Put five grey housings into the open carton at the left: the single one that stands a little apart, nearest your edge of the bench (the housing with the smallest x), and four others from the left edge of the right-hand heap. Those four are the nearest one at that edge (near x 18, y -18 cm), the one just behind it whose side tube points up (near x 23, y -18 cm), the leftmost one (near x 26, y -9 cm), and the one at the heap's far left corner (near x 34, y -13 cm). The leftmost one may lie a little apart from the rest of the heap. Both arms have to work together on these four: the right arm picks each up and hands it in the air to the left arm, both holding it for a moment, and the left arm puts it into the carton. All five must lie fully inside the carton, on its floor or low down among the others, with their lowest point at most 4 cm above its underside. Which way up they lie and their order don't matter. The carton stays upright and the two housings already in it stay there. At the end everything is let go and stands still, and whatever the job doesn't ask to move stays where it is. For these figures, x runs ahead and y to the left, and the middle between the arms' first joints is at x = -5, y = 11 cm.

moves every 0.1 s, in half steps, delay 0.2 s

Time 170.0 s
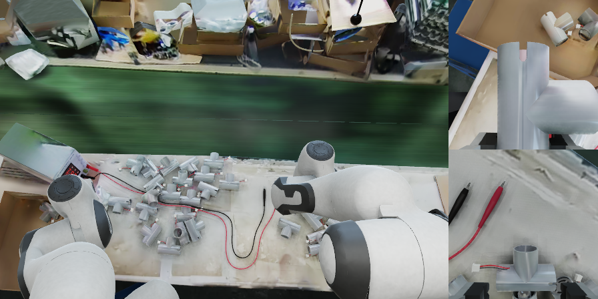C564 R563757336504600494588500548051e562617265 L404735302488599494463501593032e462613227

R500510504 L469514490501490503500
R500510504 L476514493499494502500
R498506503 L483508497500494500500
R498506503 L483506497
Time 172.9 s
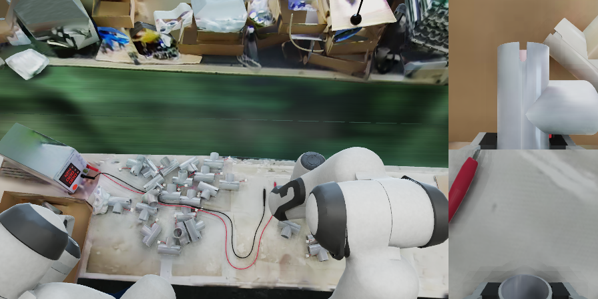C564 R564776336503600494588500547033e561628283 L373768289500600500503500600032e417620260

R500500500500500500491 L499520502
R500500500500500500495 L497514501
R500500500500500500495 L498512499
R500500500500500500495 L498514499
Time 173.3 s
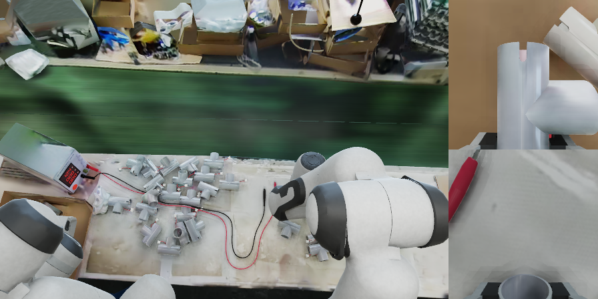C564 R564776336503600493588500547032e561628283 L373772289500600500503500600032e413622263

R500500500500500500506 L500514500
L498508499502500501515
L498502499502500501515
L498500499501500498511
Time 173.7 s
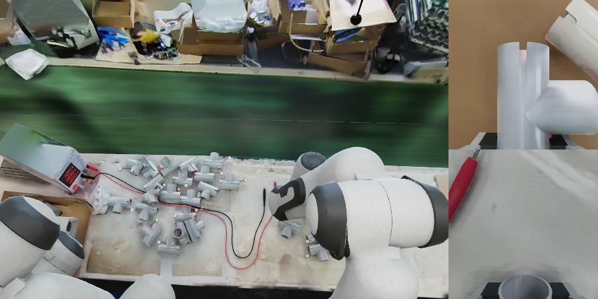C564 R564776336503600494588500547032e561628283 L373775289500600500503500600033e411624264

hold
hold
hold
hold
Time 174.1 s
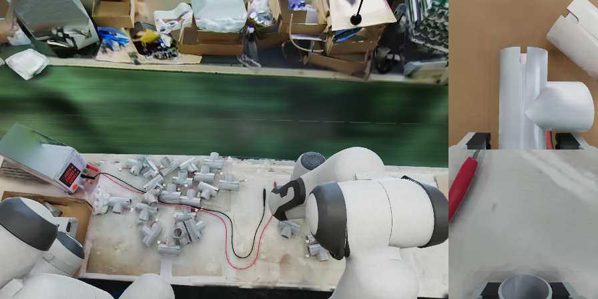C564 R564776336503600494588500547032e561628283 L373775289500600501502499600046e411624263

hold
R500472500 L501472498
R500444500 L500446500
R495410497497502505500 L506414501500500496500
R488402493495504513500 L513406501500500488500
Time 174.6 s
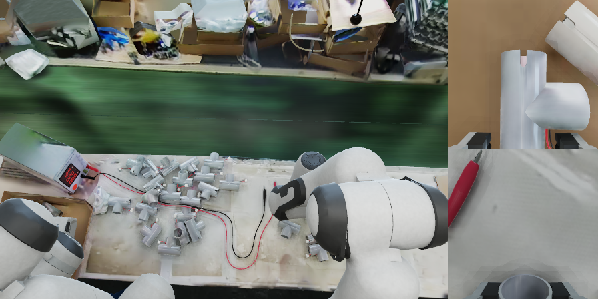C564 R564774337503600494588500547032e562626281 L373772289500600501502499600046e414622261

R461408492493504521500 L532412509500500479500
R436416491492504526500 L547418518501498473500
R412428489491506529500 L565430527502498469532
R409434490490506534500 L568436529503498467532
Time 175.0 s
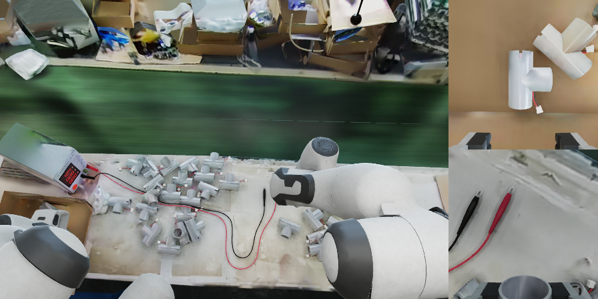C564 R559754336493599490589510545032e562617264 L377754290511599501502499600046e432613249

R409438490490506534500 L569440528501498466520
R409436490491506532500 L568440527502498469500
R407434489491506532500 L569438528502498469500
R407434489490506534500 L569438528502498469500
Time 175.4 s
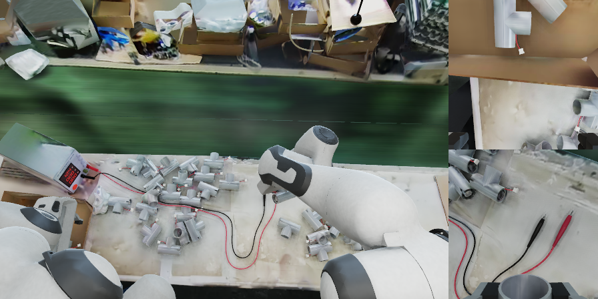C564 R537739334468593484585536538032e559613253 L394739297537593503500497600079e444611241

R415442491490506534500 L561444525500498468500
R424448492490506531500 L553448523500496468500
R431462491491506532500 L551462520501496466500
R435470493491506532500 L549472519500498468500
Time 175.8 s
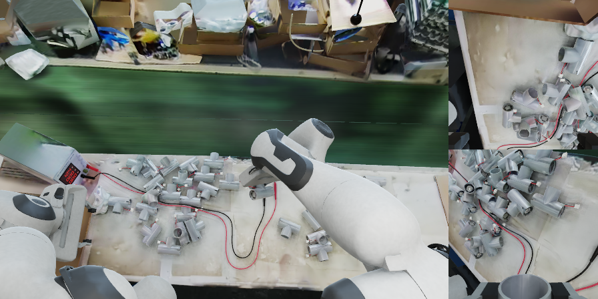C564 R519727332446582479576558531032e558612248 L408727303558582504498496600078e448611237

R433482492491508532500 L548482520500498468500
R432486494490506531500 L546486521502498469500
R430490493491506532500 L547490519502498469500
R431490496491506532500 L548492520500498468500
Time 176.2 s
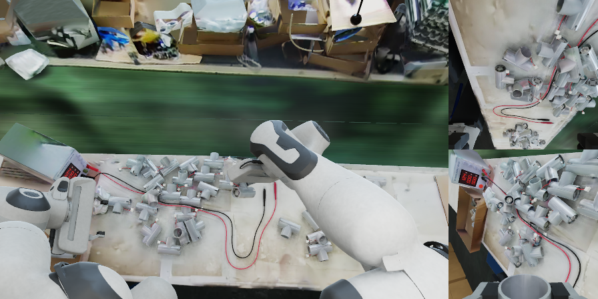C564 R506722330428565477561576523032e557613250 L418722307575565506495496600078e445611239

R431494496491506532500 L549494523501498466500
R430494495491506532500 L547496522502498469500
R431496496492508530500 L547496519502496469500
R432496494492508530500 L548494520500498468500
